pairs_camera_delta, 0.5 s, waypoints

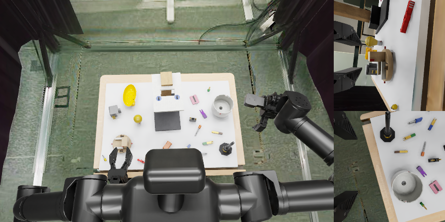R 420 34 1207, -9 32 94, 24 -91 33, 108. L -220 192 1239, 1 -73 68, -99 7 9, 50. Camera 1334, 1 -34 -94

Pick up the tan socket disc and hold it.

R: position x=+0 y=-1 z=+0 rotation rx=+0.2 ry=-0.2 rz=+0.0 | L: position x=+2 y=-5 z=+12 rotation rx=+0.8 ry=-0.5 rz=+1.3 grip=+1
